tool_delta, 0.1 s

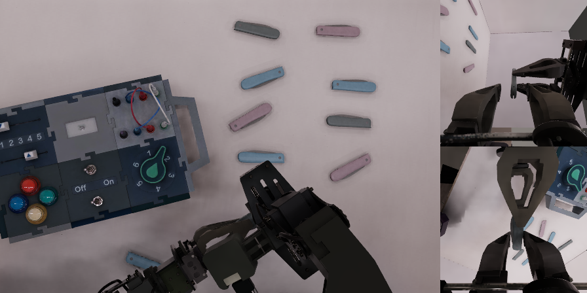R 141 645 -40, -2 100 3, -54 -3 84, 22. L 105 654 -59, 84 1 54, 1 -100 0, 39. Camera 844, 11 99 9, 99 -11 0

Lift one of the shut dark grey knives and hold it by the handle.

R501502497499500500478 L497506505498500499461
